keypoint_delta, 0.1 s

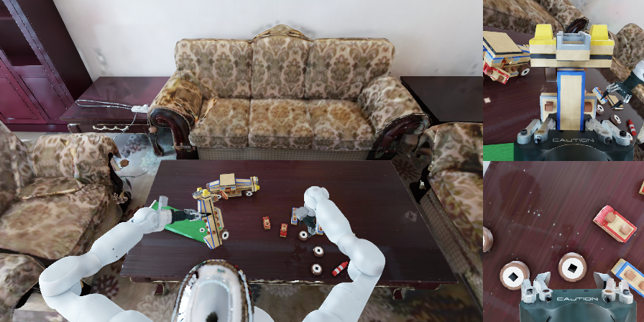R 308 1199 655, 0 100 0, -44 0 90, 69. L -191 1035 668, 82 44 36, 56 -55 -62, 31. Camera 1262, -2 71 70, 100 3 0

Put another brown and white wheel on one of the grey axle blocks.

R499515502501501498495498506 L500500500482517519518483481
